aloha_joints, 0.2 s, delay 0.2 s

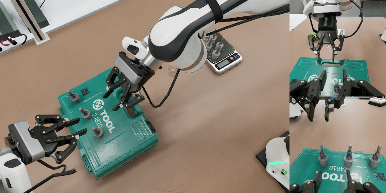R joints -33 42 70 -129 35 163 -104, 447 -53 171, -5 82 -58, 99 10 5, 52. L joints 42 64 -94 -148 -45 199 114, 396 63 241, 6 -88 -47, -100 -7 0, 36. Camera 152 15 810, 36 -24 -90, -53 -85 1
[0.737, 1.118, -1.639, -2.575, -0.781, 3.469, 1.990, 0.40, -0.572, 0.736, 1.226, -2.243, 0.604, 2.847, -1.807, 0.58]

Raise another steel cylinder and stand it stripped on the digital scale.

[0.737, 1.118, -1.639, -2.575, -0.781, 3.469, 1.990, 0.40, -0.607, 0.748, 1.339, -2.352, 0.703, 2.972, -1.775, 0.58]
